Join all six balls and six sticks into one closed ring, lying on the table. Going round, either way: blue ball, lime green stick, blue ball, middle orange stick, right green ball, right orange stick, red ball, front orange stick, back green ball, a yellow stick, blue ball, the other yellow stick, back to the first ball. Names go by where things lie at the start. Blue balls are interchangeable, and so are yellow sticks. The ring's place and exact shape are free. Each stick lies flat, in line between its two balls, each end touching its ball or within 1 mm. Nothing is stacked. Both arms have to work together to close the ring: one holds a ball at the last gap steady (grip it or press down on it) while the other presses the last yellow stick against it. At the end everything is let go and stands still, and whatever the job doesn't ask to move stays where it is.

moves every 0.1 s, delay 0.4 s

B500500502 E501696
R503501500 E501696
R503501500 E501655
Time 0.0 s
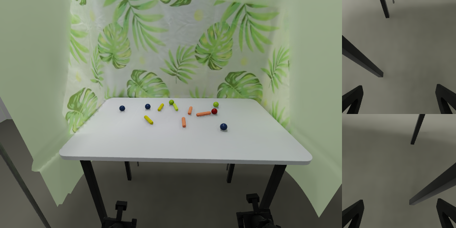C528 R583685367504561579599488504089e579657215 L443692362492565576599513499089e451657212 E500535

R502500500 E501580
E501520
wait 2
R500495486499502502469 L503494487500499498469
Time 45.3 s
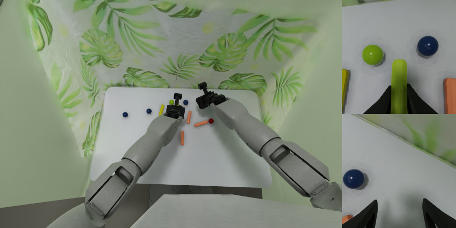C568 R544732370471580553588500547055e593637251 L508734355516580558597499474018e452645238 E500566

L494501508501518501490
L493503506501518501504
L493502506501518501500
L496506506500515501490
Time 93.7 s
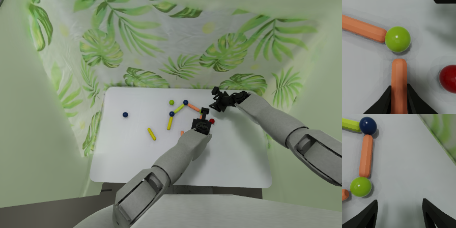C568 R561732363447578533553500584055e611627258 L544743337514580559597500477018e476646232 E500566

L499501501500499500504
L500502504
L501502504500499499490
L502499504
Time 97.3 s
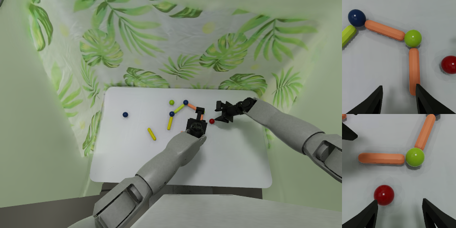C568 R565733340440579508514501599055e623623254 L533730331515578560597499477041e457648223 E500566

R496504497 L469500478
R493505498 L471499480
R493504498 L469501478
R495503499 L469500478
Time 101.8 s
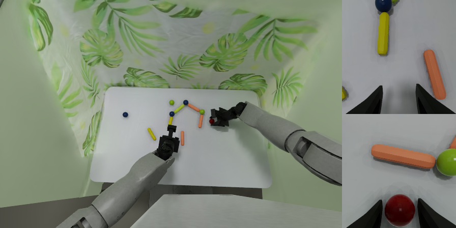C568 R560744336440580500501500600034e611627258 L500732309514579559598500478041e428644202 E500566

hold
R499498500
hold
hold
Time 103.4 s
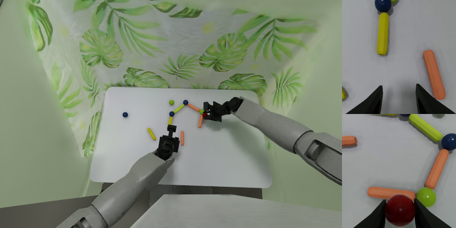C568 R545731338439579511516499599034e619626252 L500732309514579559598500478041e428644202 E500566

R492500487500518501490
R489502482498517502490
R491502483498518501490
R493501486499519501490
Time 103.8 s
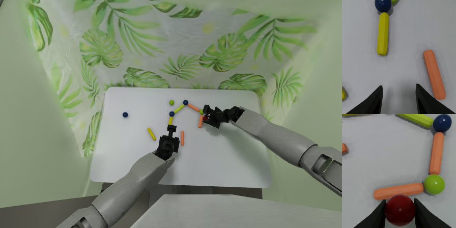C568 R547732337446580528544498590034e622629242 L500732309514579559598500478041e428644202 E500566

R491500486499518502490
R491501484499518501490
R492502483499518501490
R490501484499518502490
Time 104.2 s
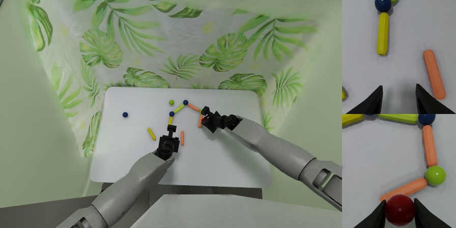C568 R546732333454579540563498577034e621633234 L500732309514579559598500478041e428644202 E500566

R491502484499518502490
R491501485499518501490
R490500485499519501490
R490500486499519502490
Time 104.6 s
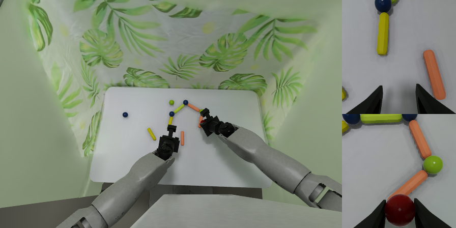C568 R544732330467579552584498555034e616638222 L500732309514579559598500478041e428644202 E500566

R489500486500518503490
R490501486500518502490
R493502486499519501490
R493504486499519502490
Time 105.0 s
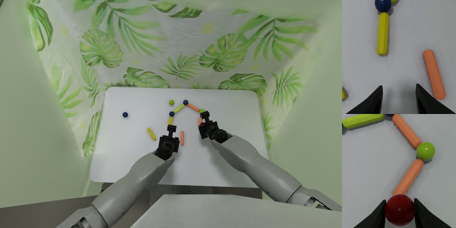C568 R543732326483579559595498530034e608643213 L500732309514579559598500478041e428644202 E500566

R492505488499519502490
R493507489499519501490
R493513493500517502490
R494516497500513502490
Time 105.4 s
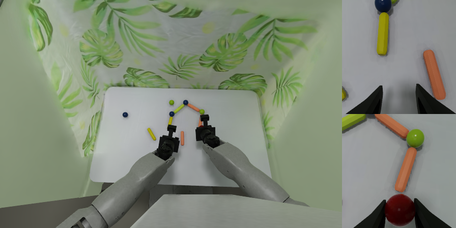C568 R542733323498578563600499504034e596646205 L500732309514579559598500478041e428644202 E500566

R497513498499508501490
R498509501500503500490e482500500
R500508504e487500501
R500507504
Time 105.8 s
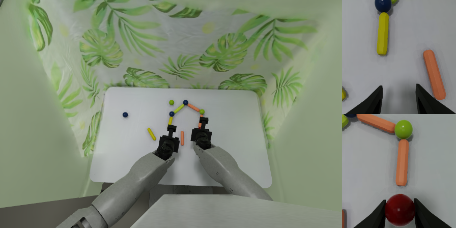C568 R540737320511578562598501481034e584649201 L500732309514579559598500478041e428644202 E500566

R496507501
R497503502
R500501505
R502501507
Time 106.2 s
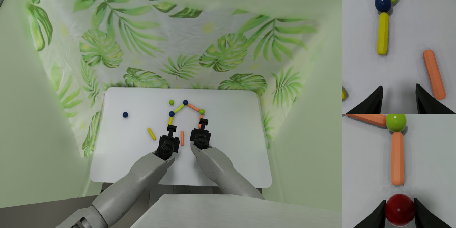C568 R541740321514578561597500478034e579649202 L500732309514579559598500478041e428644202 E500566

R501501505
R500499504
R499499504
R500499503
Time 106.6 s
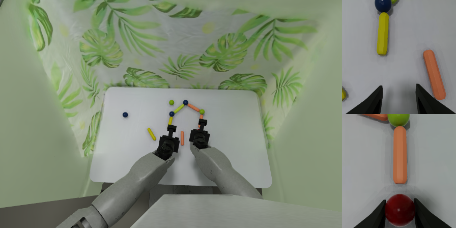C568 R541743322514578561598500478034e578649203 L500732309514579559598500478041e428644202 E500566

R500498502
R499497501
R499498501
hold
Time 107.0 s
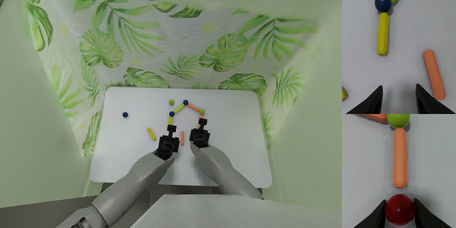C568 R541743323514578561598500478034e578649205 L500732309514579559598500478041e428644202 E500566

hold
R500498501
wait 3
R500499502499500501490
R501499504
R501499505
R502499504
hold
hold
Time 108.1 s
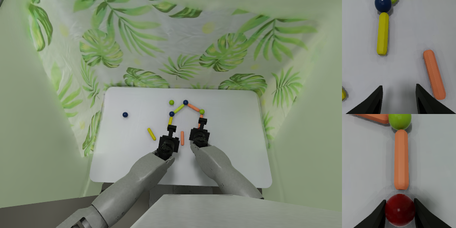C568 R540743324513578561598501478034e578649205 L500732309514579559598500478041e428644202 E500566

hold
hold
hold
hold
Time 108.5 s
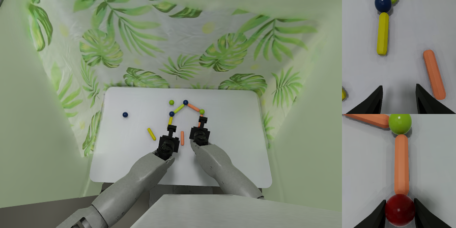C568 R541743325513578561598501478034e578649206 L500732309514579559598500478041e428644202 E500566

R501499499
R502497497501500499490
R502497497
R501499497
R501499497
R501498499
R501498499
R501498500
R501498500
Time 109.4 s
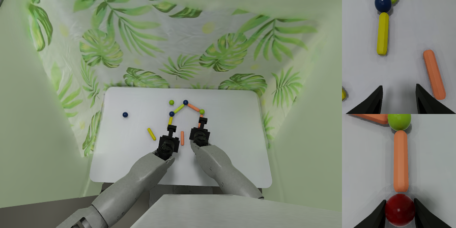C568 R541744324513578561598501478034e577649206 L500732309514579559598500478041e428644202 E500566

R501498500
hold
hold
hold
hold
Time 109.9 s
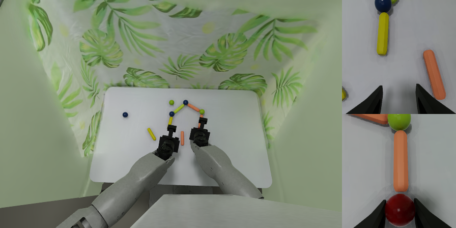C568 R541743324513578561598501478034e578649205 L500732309514579559598500478041e428644202 E500566

hold
R500499502
R501499504
R500498503
R499497503
R499498502
R499499501
R499498502
R499498501
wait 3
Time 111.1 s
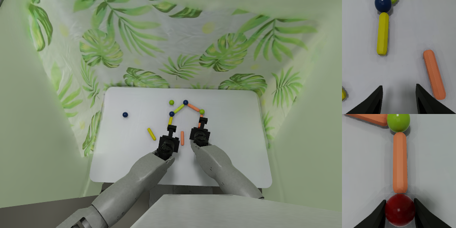C568 R541743324513578561598501478034e578649206 L500732309514579559598500478041e428644202 E500566

R501498499
R501498497
R501498497
R501499497
R500499497
R500499498
R500499498
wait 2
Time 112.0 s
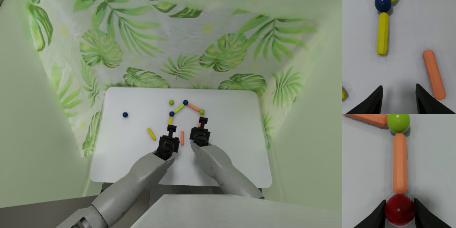C568 R541743324513578561598501478034e578649205 L500732309514579559598500478041e428644202 E500566

hold
hold
hold
R501499501
R501499503
R501499503
R500498502
R499498502
R499498502
R500498502
R499498502
R499498501
R499498501
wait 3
R500498501
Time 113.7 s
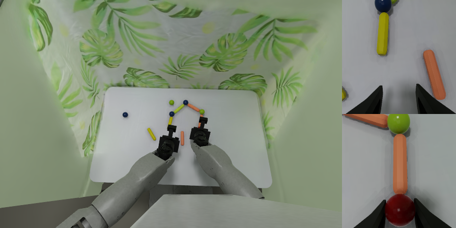C568 R541742325513578561598501478034e578649205 L500732309514579559598500478041e428644202 E500566

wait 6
R501499498
R501498497
R500498497
R500499496
R500499497
R500499498
R501499498
R501499498
hold
hold
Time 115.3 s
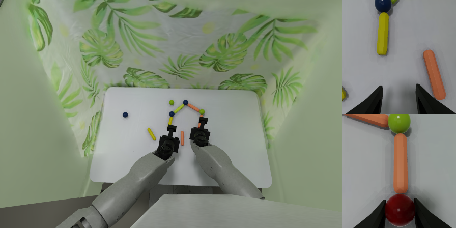C568 R541742324513578561598501478034e578649205 L500732309514579559598500478041e428644202 E500566

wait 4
R499501500
R497504500
R497503501
R498501501
R497499502
R497499501
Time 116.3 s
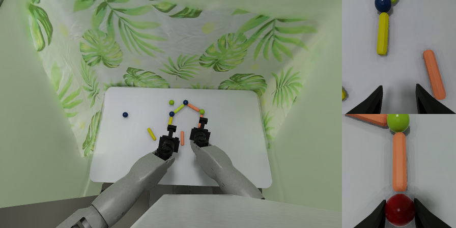C568 R542743323514578561597500478034e578649205 L500732309514579559598500478041e428644202 E500566

R498498501
R498498500
R499498500
hold
hold
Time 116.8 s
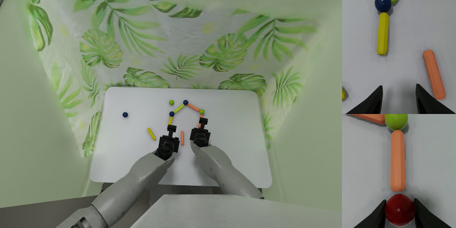C568 R542744323514578561597500478034e578649205 L500732309514579559598500478041e428644202 E500566

R499499501
R500500502
R500499503
R501499503
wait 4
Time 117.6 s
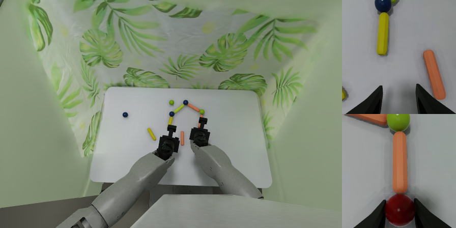C568 R541744324514578561597500478034e577649206 L500732309514579559598500478041e428644202 E500566

hold
hold
R500499500500500500523
R500499500500500500523
R500499500500500500516
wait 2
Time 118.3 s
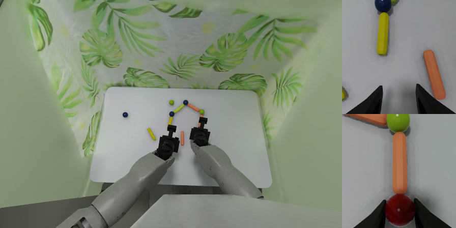C568 R541744324514578561598500478039e577649206 L500732309514579559598500478041e428644202 E500566

hold
hold
R502484497
R503470494
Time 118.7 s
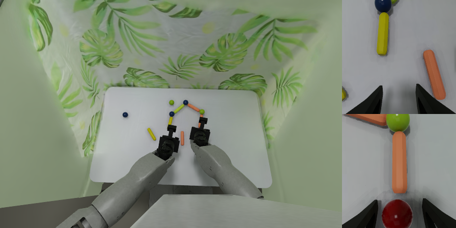C568 R542744324514578561598500478054e578649206 L500732309514579559598500478041e428644202 E500566

R507467484500495500500
R517476475498490500500
R520487475498490499500
R525495472498491499500 L510499498
R525497470499491499500 L520499497
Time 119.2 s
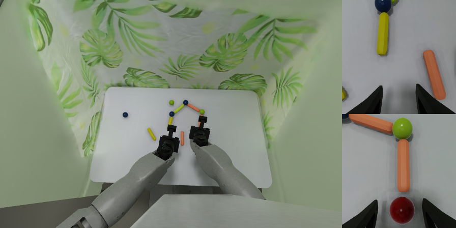C568 R540734324511577562598502481054e582649202 L500732309514579559598500478041e428644202 E500566

R522495468499490500500e537486475 L527498495500499500500
R524499469499491499500 L527497496
R521500473499493499500 L521497497
R518498480499494499500 L515499497
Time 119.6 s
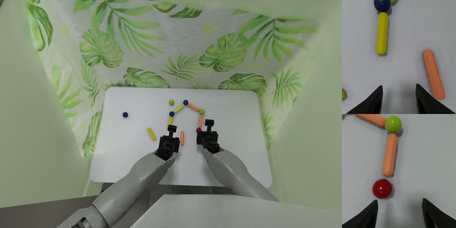C568 R548731314503578562600501494054e595646193 L502733309513579559597500478041e429644202 E500566

R514497484500495499500 L511499499
R510496489500496499500 L509499500
R509498490500497499500 L507498500
R507499491 L505498500500499501500
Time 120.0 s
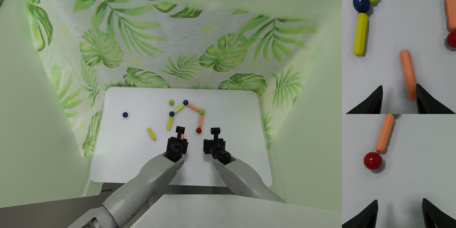C568 R555731303496580560600501505054e606641187 L511732307514579559598499479041e435646202 E500566

R503501495 L503500501
R500504500 L502503502
R499505503 L501504504
R500504503 L500503504
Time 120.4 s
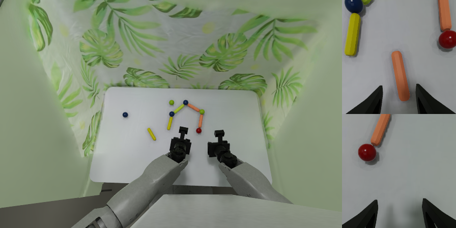C568 R558730301494580560600501508054e611639185 L514732307513579560598500479041e438647202 E500566

R500502503 L501501504
L502500502
hold
R499498500
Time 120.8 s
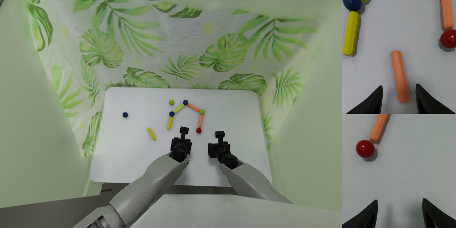C568 R558732301494580560600501509054e611639185 L514734307512580559598501480041e439647203 E500566

R499498500
hold
hold
hold
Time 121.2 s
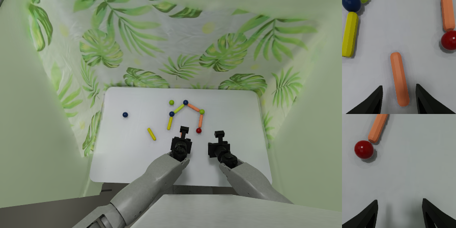C568 R558732301494579560600500509054e611639186 L515734308512580559598500479041e440647204 E500566

L500498500
L500498500
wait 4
L501506504
L501513508
L501514510
L502509509
L502507506
L501507504
L501507503
L500506503
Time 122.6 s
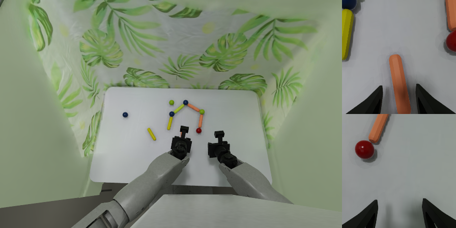C568 R558732301494579560600500509054e611639185 L515739311512580559598500479041e442648207 E500566

L501504503
L501504502
L501504502
L500502502500500499470
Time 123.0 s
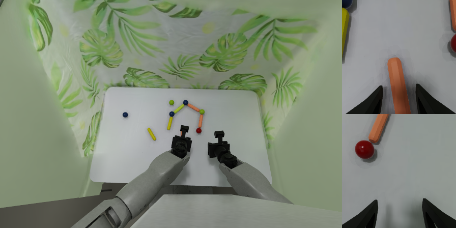C568 R558732301494579560600500509054e611639185 L516742312512580559598500479041e444648208 E500566

L500500501500500499470
L499499501500500500483
L499500500500500500493
L498499500500500500493
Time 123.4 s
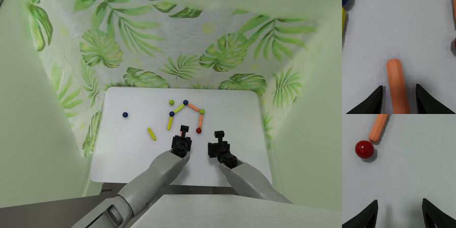C568 R558732301494579560600500509054e611639185 L516744313513579559598500479028e445648210 E500566

L499499500500500500493
hold
hold
hold
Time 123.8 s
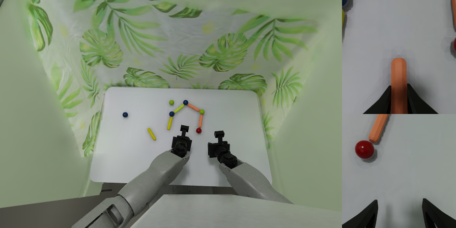C568 R558732301494579560600500509054e611639185 L516744313513579560598500479018e445648209 E500566

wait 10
L498485497
L495472494
L497471494500507500490
L497482495499514501490
L498489497500517502504
L499487504501516502500
L504490505501516501490
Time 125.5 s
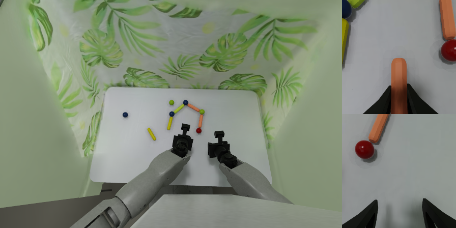C568 R558732301494579560600500509054e611639185 L518735312516578560597498476018e441647209 E500566

L507494505501516501490
L508499503501516501504
L508500502501516501500
L506503503501516502490
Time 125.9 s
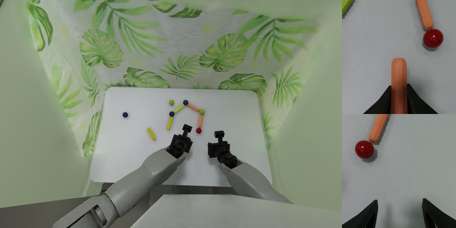C568 R558732301494579560600500509054e611639185 L520733310530579553588498453018e432645213 E500566

L505504505501516502490
L502510506501513501504
L499512507501509501500
L498513505501506501490
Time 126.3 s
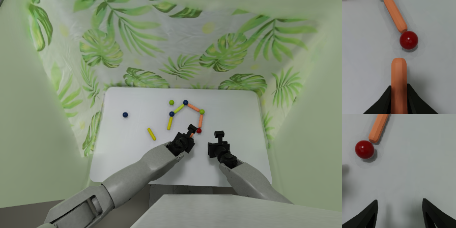C568 R558732301494579560600500509054e611639185 L526733309542579545575498434018e428643221 E500566

L500507502500504500490
L503504502500501500504
L505503504
L507504504501500500490
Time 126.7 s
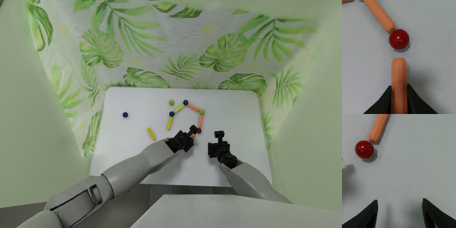C568 R558732301494579560600500509054e611639185 L526737310547579539565499424018e427642227 E500566

L506503503
L504503503500500500504
L504503503
L504502503500500500490
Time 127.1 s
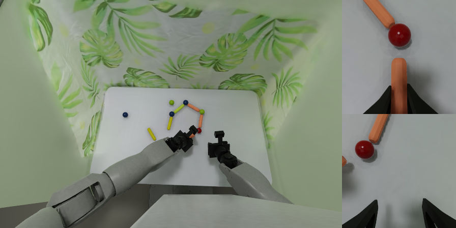C568 R558732301494579560600500509054e611639185 L527741310547579538563499422018e429642229 E500566

L504501502
L503499501501500500504
L502499500
L501499500500500500490
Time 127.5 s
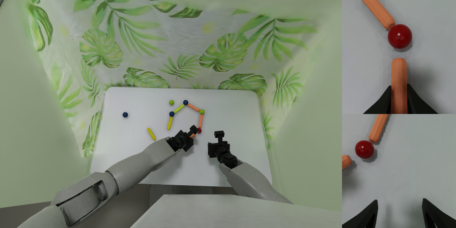C568 R558732301494579560600500509054e611639185 L527742312547580538563499423018e431642230 E500566

hold
L501499500500500500504
hold
L501499500500500500490
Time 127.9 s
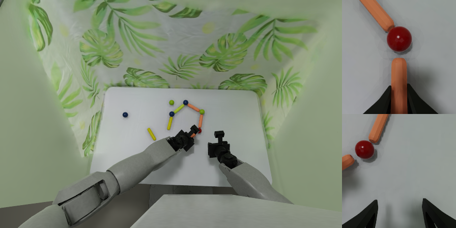C568 R558732301494579560600500509054e611639185 L528743312547579538563500422018e432643230 E500566

hold
L500498500500500500504
hold
L500498500500500500490
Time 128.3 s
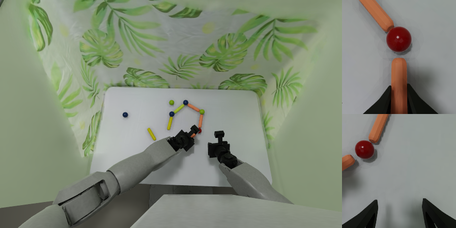C568 R558732301494579560600500509054e611639185 L528743312547579538563499423018e432643230 E500566

L501500502
L502501504501499500504
L503502504
L505501501
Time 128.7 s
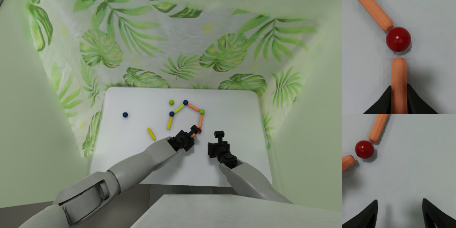C568 R558732301494579560600500509054e611639185 L528743312547579538563499423018e432643231 E500566

L503500501500500499490
hold
L500499501500500500504
hold
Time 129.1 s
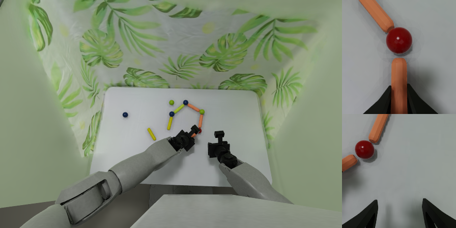C568 R558732301494579560600500509054e611639185 L529744312547579539564500423018e433643231 E500566

L501498501
L501498500500500500490
L500498500
L500499500500500500504
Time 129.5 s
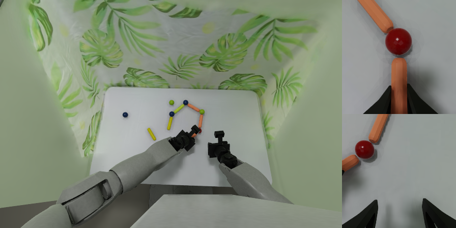C568 R558732301494579560600500509054e611639185 L529744312547579539564500423018e434643231 E500566

hold
L500499500500500500524
L500499500500500500524
L500499500500500500516
